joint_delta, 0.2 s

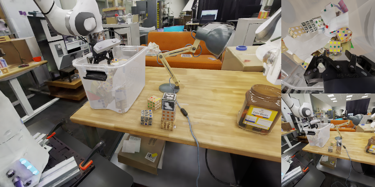R joints -16 6 32 -141 4 156 -67, 504 159 213, 16 12 -98, -97 20 -13, 81. Camera -1 -468 486, 70 52 -49, 57 -82 -5

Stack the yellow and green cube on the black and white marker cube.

R509525491506447507539501
